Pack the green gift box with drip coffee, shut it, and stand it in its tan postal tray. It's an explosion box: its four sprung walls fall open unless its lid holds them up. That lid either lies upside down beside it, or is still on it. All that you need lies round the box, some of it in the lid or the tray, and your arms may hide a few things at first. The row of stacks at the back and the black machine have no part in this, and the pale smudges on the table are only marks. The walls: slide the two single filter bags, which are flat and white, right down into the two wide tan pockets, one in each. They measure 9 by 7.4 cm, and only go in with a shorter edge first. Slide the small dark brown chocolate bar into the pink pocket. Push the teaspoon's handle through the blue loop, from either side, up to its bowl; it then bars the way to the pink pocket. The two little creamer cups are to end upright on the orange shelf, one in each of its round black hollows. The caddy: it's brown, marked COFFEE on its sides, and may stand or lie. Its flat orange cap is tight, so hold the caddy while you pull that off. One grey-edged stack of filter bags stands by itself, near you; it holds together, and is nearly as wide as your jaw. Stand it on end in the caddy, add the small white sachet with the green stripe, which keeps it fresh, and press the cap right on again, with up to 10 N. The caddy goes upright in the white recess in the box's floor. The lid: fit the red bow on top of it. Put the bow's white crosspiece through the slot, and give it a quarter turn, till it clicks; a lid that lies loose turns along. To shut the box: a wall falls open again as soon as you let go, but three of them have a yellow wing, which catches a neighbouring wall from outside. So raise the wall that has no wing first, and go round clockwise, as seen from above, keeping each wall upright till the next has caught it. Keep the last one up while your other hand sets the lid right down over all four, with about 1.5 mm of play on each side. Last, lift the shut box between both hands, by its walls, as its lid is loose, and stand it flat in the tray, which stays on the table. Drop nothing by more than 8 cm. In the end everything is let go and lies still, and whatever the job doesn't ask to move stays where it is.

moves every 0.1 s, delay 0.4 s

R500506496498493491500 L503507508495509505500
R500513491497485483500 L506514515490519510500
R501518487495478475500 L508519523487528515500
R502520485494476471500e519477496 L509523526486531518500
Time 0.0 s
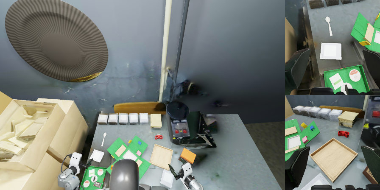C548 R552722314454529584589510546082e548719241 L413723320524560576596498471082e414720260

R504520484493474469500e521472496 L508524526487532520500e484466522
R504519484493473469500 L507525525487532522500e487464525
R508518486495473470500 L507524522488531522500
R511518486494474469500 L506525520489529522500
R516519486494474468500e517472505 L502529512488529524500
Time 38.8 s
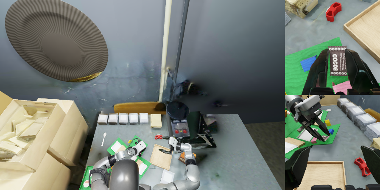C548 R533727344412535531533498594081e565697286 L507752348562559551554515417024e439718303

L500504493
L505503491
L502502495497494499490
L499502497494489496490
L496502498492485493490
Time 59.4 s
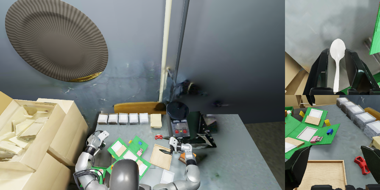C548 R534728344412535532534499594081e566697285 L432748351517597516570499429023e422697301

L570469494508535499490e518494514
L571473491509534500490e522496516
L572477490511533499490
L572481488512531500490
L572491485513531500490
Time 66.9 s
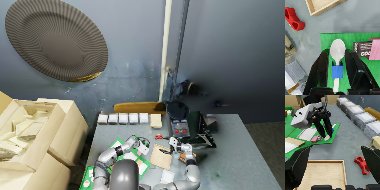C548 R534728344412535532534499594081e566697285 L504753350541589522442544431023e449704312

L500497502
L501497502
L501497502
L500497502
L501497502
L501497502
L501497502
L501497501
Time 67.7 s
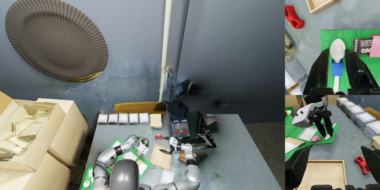C548 R534728344412535532534499594081e566696285 L504753350541589522442544431023e448704312

L501497501
L501497501
R519501494495503490500 L502497501
R538502489491506481500 L502497500
R553501484486508472500 L502498500500500499514
R557501482484508470500 L502498500500500499509
R564502480482509467500 L501498500500500499506
R569504479481510466500
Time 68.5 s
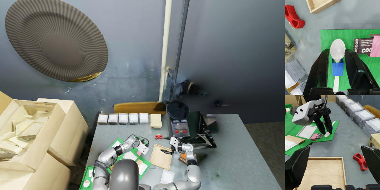C548 R540727342418546534537499593081e566692284 L504753350540589522442544431023e448704312

R568510480482510466500 L495486496
R565515480483510468500 L488474493499500500500
R555519482486509473500 L478468485491504502519
R546522485488508477500 L474470478484507503519
R529524490491505485500 L467461473477508508531
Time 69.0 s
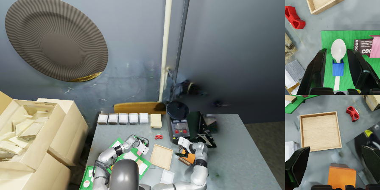C548 R566727334453585525548501588081e567681281 L503752350541589522442544431031e447702312

R518525494495503490500 L464452469473508513522
R510517496497502495500 L465448470474505515520
R506508497498501497500 L466451472476502515511
R504503498 L474462477485497508505
R504502498 L479475480491492503500
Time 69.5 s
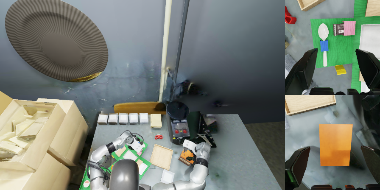C548 R582737329480597514555499583081e567682283 L489735342530595498433520429069e439692311

R503502498 L489498484496492498500e483485489
R503502499 L497508491500495497500e488490492
R503502498 L500512495500497498500
R503501498 L500508498
R503501498 L500503500
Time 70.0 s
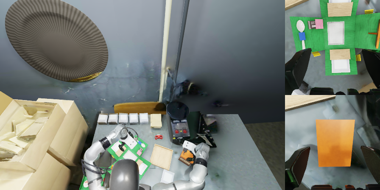C548 R583738329482598513556499583081e567684284 L478719333519596482434499425079e436678309

R503501498
R504501498
R504501498
R504501498
R503501498
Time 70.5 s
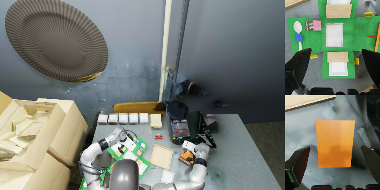C548 R582739329482597513556500583081e567684284 L478722332521596482436500424079e434676308

R503501498
R503501498
R503501498
R503501498
R503501498
R505507497499501497500
R506512496499501496500
R505511496499501497500
R502511497
R500512498
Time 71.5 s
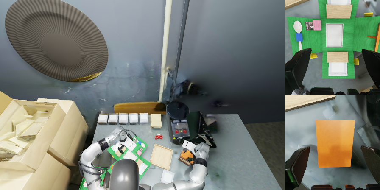C548 R583739329482598513556499583081e567684284 L478722332521596482436500423079e434676308

R500512498
R501508499
R502507499
R502508499
R502509499
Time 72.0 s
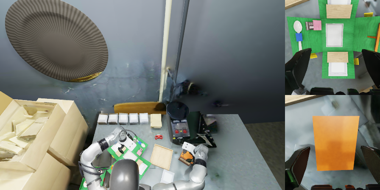C548 R583744329485598513556498583081e567685284 L478722332521596482436500423079e434676308

R502509498
R503508497
R503505497
R503503498
R502503498499500499460
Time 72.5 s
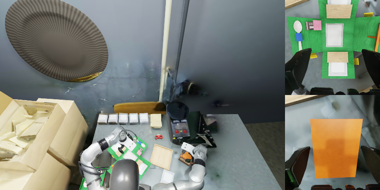C548 R583746329484598513556498583081e567687284 L478722332521596482436500423079e434676308

R502502498499500499460
R502502498499500499460
R502502498499500499460
R502502498499500499460
R502502498499500499460
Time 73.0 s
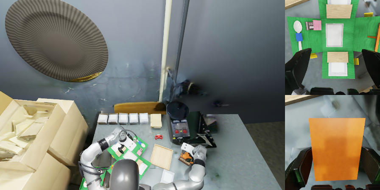C548 R583747329484598513556498583064e567687284 L478722332521596482436500423079e434676308

R502502498
R502502498
R502502498
R502502498
R501502498
R501502498
